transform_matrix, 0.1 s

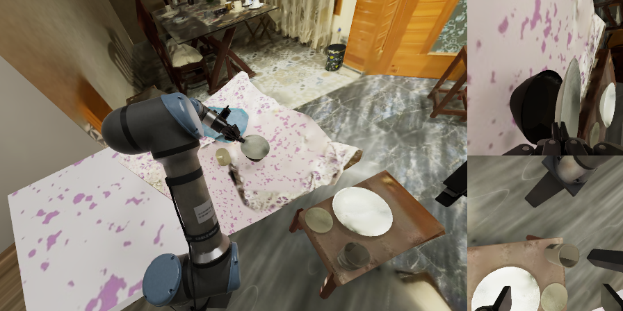R 384 -262 352, -37 16 -91, -61 70 37, 87. L 626 362 116, -3 -80 -59, -2 -59 80, 3. Camera 70 2 785, 51 41 -75, 41 -89 -20
right matrix: -0.698 -0.612 -0.372 0.384 -0.699 0.697 0.164 -0.262 0.159 0.374 -0.914 0.352; gripper: 0.087
left matrix: 0.999 -0.024 -0.029 0.626 -0.038 -0.594 -0.804 0.362 0.002 0.804 -0.595 0.116; gripper: 0.003

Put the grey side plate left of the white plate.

right matrix: -0.698 -0.612 -0.373 0.384 -0.698 0.697 0.164 -0.262 0.159 0.375 -0.913 0.352; gripper: 0.088
left matrix: 0.995 -0.058 -0.079 0.656 -0.099 -0.599 -0.795 0.305 -0.001 0.799 -0.602 0.111; gripper: 0.000
